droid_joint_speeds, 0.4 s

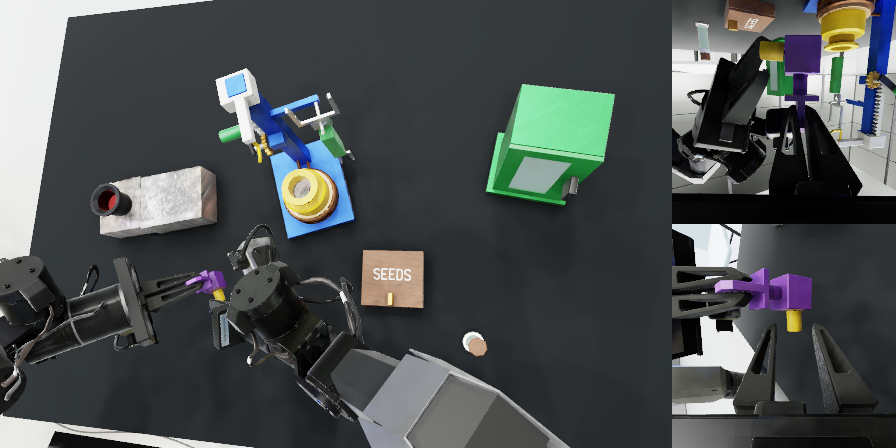R joints 57 108 -68 -20 4 36, 294 103 131, 23 83 -51, 29 -56 -78, 28. L joints -23 74 -38 -21 -32 -147, 317 129 174, 40 -79 -46, 90 44 2, 5. Camera 302 -190 703, 17 24 -96, 5 -97 -23

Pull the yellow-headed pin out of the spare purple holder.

[0.00, 0.04, -0.04, 0.00, 0.00, 0.00, 0.70, 0.00, 0.00, 0.00, 0.00, 0.00, 0.00, 1.00]
